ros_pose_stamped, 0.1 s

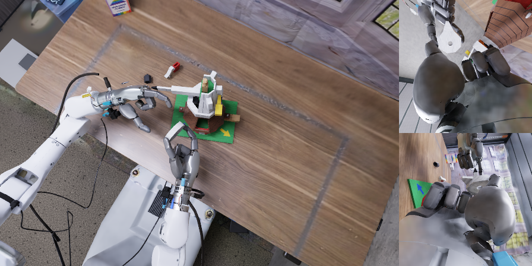R 423 15 219, 40 84 37, -82 14 56, 67, tips -45 -130 239, -45 -213 240, -13 -152 139, 9 -147 136, 26 -157 126. L 447 78 228, -23 -97 -11, 95 -24 19, 83, tips -45 112 242, -46 210 240, -12 143 142, 9 141 144, 23 151 131. Camera 318 -134 956, 20 11 -97, 48 -88 0
right_pose: {position: {x: 0.4231, y: 0.0145, z: 0.2189}, orientation: {x: -0.133, y: 0.546, z: 0.642, w: 0.522}}
right_gripper: {position: 0.0665}
right_thumb: {thumb_x: -0.0448, thumb_y: -0.1299, thumb_z: 0.2390}
right_index: {index_x: -0.0448, index_y: -0.2126, index_z: 0.2403}
right_middle: {middle_x: -0.0135, middle_y: -0.1518, middle_z: 0.1392}
right_ring: {ring_x: 0.0087, ring_y: -0.1472, ring_z: 0.1361}
right_little: {little_x: 0.0263, little_y: -0.1570, little_z: 0.1257}
left_pose: {position: {x: 0.4473, y: 0.0777, z: 0.2278}, orientation: {x: 0.624, y: 0.404, z: -0.481, w: 0.465}}
left_gripper: {position: 0.0825}
left_thumb: {thumb_x: -0.0455, thumb_y: 0.1125, thumb_z: 0.2416}
left_index: {index_x: -0.0463, index_y: 0.2098, index_z: 0.2404}
left_middle: {middle_x: -0.0118, middle_y: 0.1435, middle_z: 0.1423}
left_ring: {ring_x: 0.0092, ring_y: 0.1414, ring_z: 0.1438}
left_little: {little_x: 0.0233, little_y: 0.1510, little_z: 0.1314}

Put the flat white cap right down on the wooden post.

right_pose: {position: {x: 0.4235, y: 0.0144, z: 0.2191}, orientation: {x: -0.133, y: 0.546, z: 0.640, w: 0.524}}
right_gripper: {position: 0.0235}
right_thumb: {thumb_x: -0.0449, thumb_y: -0.1297, thumb_z: 0.2390}
right_index: {index_x: -0.0448, index_y: -0.2125, index_z: 0.2403}
left_pose: {position: {x: 0.4473, y: 0.0777, z: 0.2278}, orientation: {x: 0.624, y: 0.405, z: -0.481, w: 0.464}}
left_gripper: {position: 0.0850}
left_thumb: {thumb_x: -0.0454, thumb_y: 0.1126, thumb_z: 0.2416}
left_index: {index_x: -0.0462, index_y: 0.2095, index_z: 0.2404}
left_middle: {middle_x: -0.0119, middle_y: 0.1435, middle_z: 0.1423}
